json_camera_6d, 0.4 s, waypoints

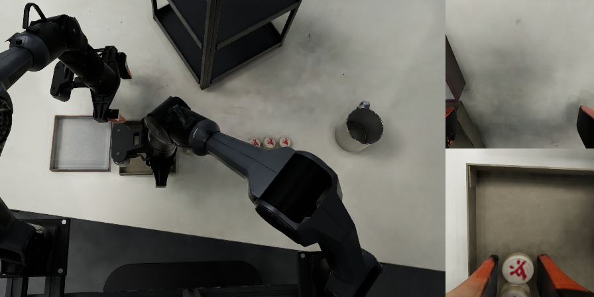R -143 17 861, -24 30 92, -5 -95 29, 35. L -224 -113 877, 23 29 93, 6 -96 28, 100. Camera 858, 9 -28 -96
{"right": {"position": [-0.143, 0.017, 0.861], "rotation": [-0.969, -0.025, -0.247, -0.050, -0.955, 0.293], "gripper": 0.035}, "left": {"position": [-0.224, -0.113, 0.877], "rotation": [-0.973, 0.011, 0.232, 0.056, -0.958, 0.281], "gripper": 0.100}}

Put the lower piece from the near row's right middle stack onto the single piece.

{"right": {"position": [-0.144, 0.018, 0.861], "rotation": [-0.969, -0.021, -0.248, -0.053, -0.955, 0.291], "gripper": 0.015}, "left": {"position": [-0.224, -0.113, 0.877], "rotation": [-0.973, 0.010, 0.232, 0.057, -0.958, 0.280], "gripper": 0.100}}
